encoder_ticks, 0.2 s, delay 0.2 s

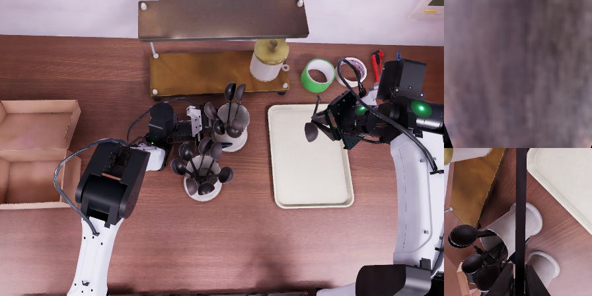R joints -11 103 99 -67 -29 46, 409 -242 234, 36 43 -83, -68 -48 -55, 11. L joints -18 149 78 61 67 9, 451 -55 49, 9 -99 -6, -100 -9 0, 84. Camera 150 2 864, 29 -5 -96, -1 -100 5
1920,3224,3175,1282,1715,2573,11,1840,3744,2939,2743,2814,2151,84

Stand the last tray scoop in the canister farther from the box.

1968,3324,3307,1186,1586,2795,0,1835,3743,2933,2750,2810,2149,70
